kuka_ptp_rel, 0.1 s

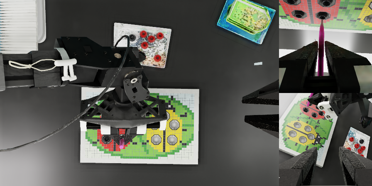R joints 11 -47 72 -78 6 56, -27 -187 174, -6 91 -42, 90 23 37, 31. L joints 6 28 4 -39 72 -69, -85 29 63, -61 7 -79, 0 -100 -8, 7. Camera -4 -2 730, 1 -1 -100, -1 -100 1

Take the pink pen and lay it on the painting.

R: PTP_REL {A1 4.37, A2 2.46, A3 -2.25, A4 3.22, A5 4.27, A6 -6.60}
R: GRIP(30.3)
L: PTP_REL {A1 0.16, A2 1.86, A3 -3.69, A4 0.29, A5 1.83, A6 -0.85}
L: GRIP(0.0)
